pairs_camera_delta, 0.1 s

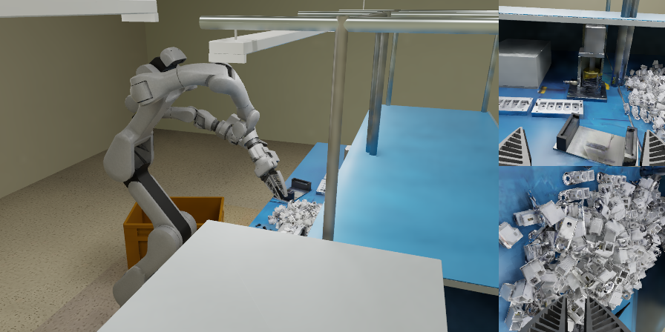R 138 122 1830, 48 85 -23, 63 -51 -58, 18. L 57 -85 2127, 87 45 -18, -34 30 -89, 119. Camera 848, 0 -94 -34

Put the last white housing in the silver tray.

R: position x=+14 y=-10 z=+7 rotation rx=+6.9 ry=+7.1 rz=-2.2 grip=+1
